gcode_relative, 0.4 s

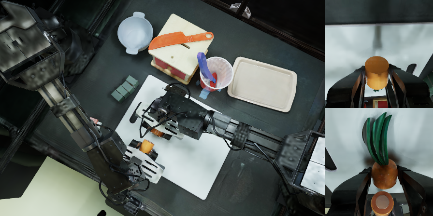R -87 43 25, -26 0 -97, 1 -100 0, 37. L -150 46 51, 27 2 -96, 0 100 2, 36. Camera -106 11 705, 14 8 -99, 49 -87 0

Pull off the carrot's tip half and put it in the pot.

T1 G91 G1 X-0.6 Y0.0 Z1.1 A0.3 B0.5 C0.1 S57.8
T2 G91 G1 X-5.0 Y40.6 Z19.0 A-0.1 B0.0 C0.0 S0.0
